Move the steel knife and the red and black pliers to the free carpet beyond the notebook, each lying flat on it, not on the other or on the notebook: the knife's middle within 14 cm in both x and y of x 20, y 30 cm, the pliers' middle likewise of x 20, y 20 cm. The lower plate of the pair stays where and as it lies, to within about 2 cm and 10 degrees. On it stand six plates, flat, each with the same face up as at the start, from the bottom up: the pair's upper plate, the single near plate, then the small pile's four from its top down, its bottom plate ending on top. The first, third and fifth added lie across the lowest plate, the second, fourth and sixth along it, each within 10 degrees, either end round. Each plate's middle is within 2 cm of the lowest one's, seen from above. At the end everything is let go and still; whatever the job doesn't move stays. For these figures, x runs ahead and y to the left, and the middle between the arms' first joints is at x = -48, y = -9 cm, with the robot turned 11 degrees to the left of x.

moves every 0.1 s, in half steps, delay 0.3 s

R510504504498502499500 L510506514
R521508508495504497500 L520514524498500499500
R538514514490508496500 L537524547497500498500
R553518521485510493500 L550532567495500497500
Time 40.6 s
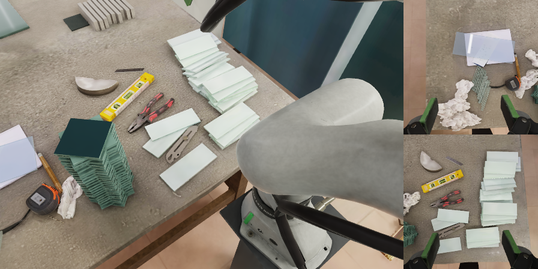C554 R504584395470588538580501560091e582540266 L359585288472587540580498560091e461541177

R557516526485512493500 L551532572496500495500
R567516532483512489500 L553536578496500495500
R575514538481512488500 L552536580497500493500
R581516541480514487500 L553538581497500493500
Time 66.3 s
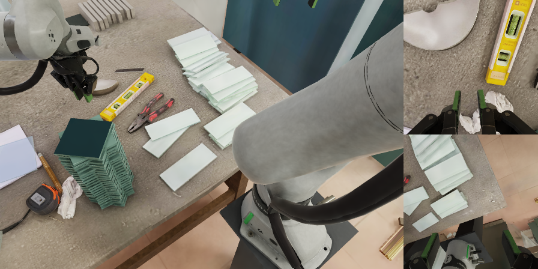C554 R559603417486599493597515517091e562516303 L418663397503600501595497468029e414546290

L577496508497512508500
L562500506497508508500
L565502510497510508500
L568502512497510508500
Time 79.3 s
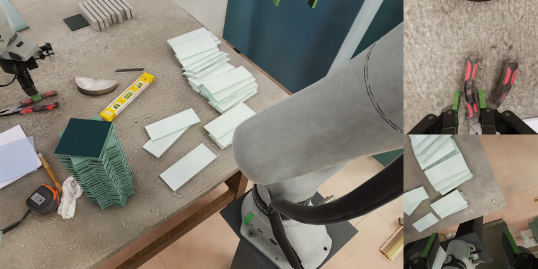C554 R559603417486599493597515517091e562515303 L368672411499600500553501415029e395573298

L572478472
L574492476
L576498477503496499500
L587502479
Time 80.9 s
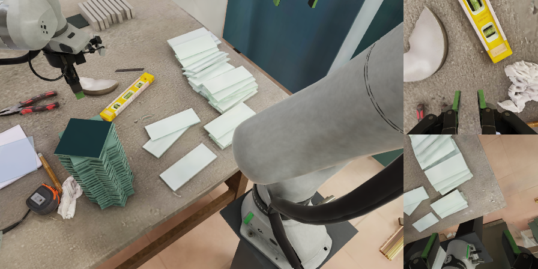C554 R559603417486599493597515517091e562515303 L413662399501600498550498413029e408549291

L564496488505494503500
L567496488503494502540
L568496489504494500540
L578498488506496501540
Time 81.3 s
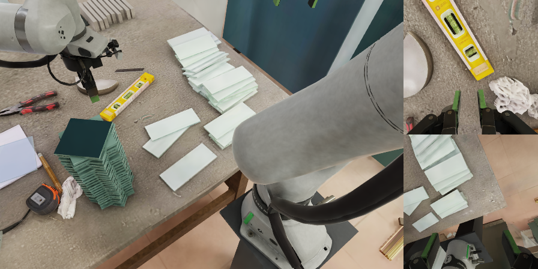C554 R559603417486599493597515517091e562515303 L423662397500600498549498413029e411547290

L564498493506496501539
L567498490505494503527
L570498490503494502515
L580500489504494500500
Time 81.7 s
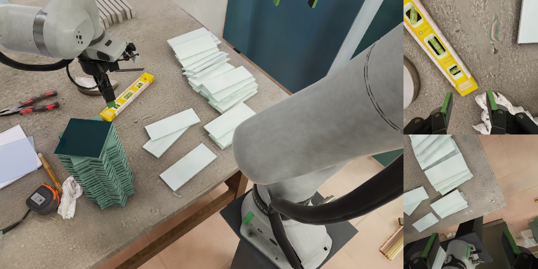C554 R559603417486599493597515517091e562515303 L435663394501600498548498413060e415546290

L564498493506496501500
L566500492506496501500
L569500491506494501500
L580500489504494500500
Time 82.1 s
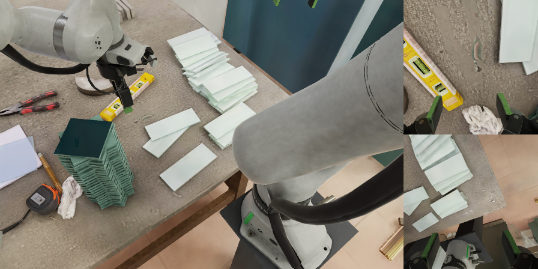C554 R559603417486599493597515517091e562515303 L447664391500600498548498412081e419545289

L565500494504494500500
L568500493504494500500
L571502495506494501500
L581504494506496501500
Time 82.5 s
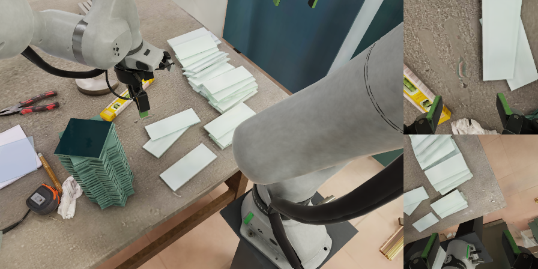C554 R559603417486599493597515517091e562515303 L458665388500600498547498412081e423545289

L568504497504496500500
L562522499504494500500
L553536502504494500500
L548548506506494499500
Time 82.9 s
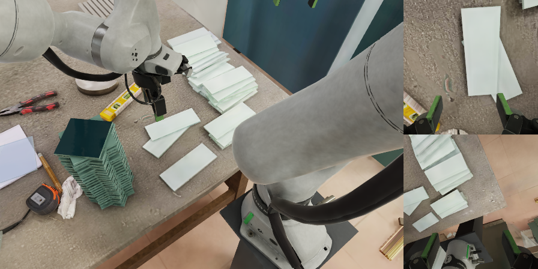C554 R559603417486599493597515517091e562515303 L471665385499600498547499411081e428545289

L538544512504494498500
L524546515504494498500
L512542522506492499500
L507540526506492499500
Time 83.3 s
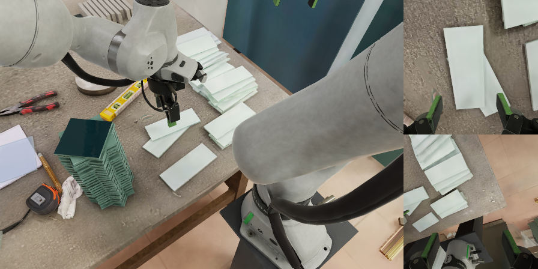C554 R559603417486599493597515517091e562515303 L478669382499600498546499411081e431546290

L506536525504492500500
L506532525504494500500
L505528527504494500500
L505526529507494500500
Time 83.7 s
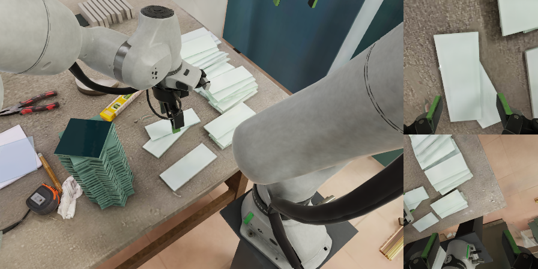C554 R559603417486599493597515517091e562515303 L479674381500600498546498411081e432549291

L507524530507492500500
L505524529506492501500
L506522528504492500500
L506518528504494500500
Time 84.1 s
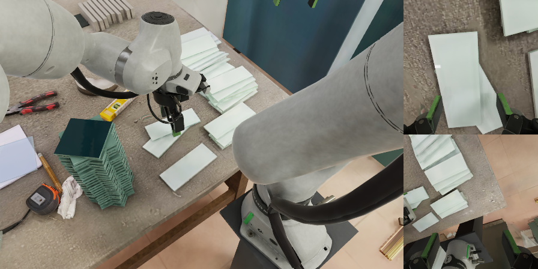C554 R559603417486599493597515517091e562515303 L480677381500600498546498411081e432550292

L505514529506494499500
L504512531507494500500
L504512531507494500500
L505512529504494500500
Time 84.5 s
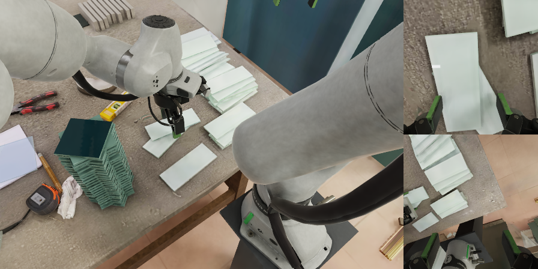C554 R559603417486599493597515517091e562515303 L480678380500600497546498411081e432551293

L504510524504494500500
L506508518
L503504511
L501500506
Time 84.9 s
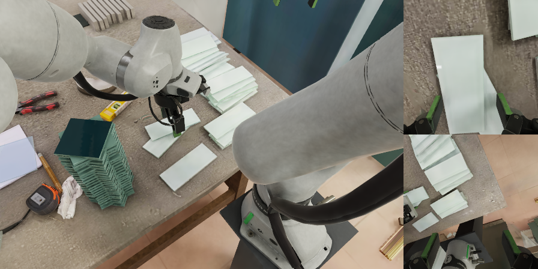C554 R559603417486599493597515517091e562515303 L480679383500600499548500412081e433552293

L499498502
L498496499
L498498496
L498498496
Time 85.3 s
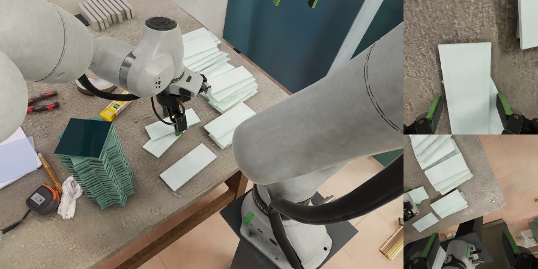C554 R559603417486599493597515517091e562515303 L481680385500600500549500413081e433553294

L498498496
L498498496
L498498496
L498498496
L498498496
L498498496499500502460
L498498496499500502460
L499498494499500502460
L499496494499500502460
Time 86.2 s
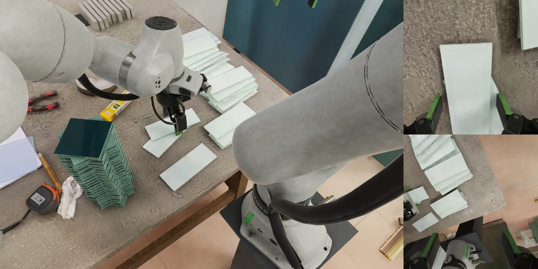C554 R559603417486599493597515517091e562515303 L481680385500600501549501413080e433553294

L498496492497500501460
L498496492497500501460
L497496493497500501460
L499496494
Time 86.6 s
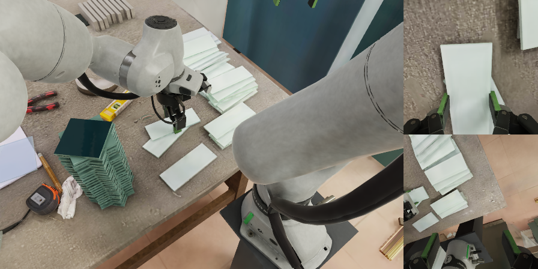C554 R559603417486599493597515517091e562515303 L481679385500600501549501413060e433553294

L499496494
L499496494
L499496494
L499478494
L499462494
L500456493500514500490
L501456491501526498490
L502468485499542497490
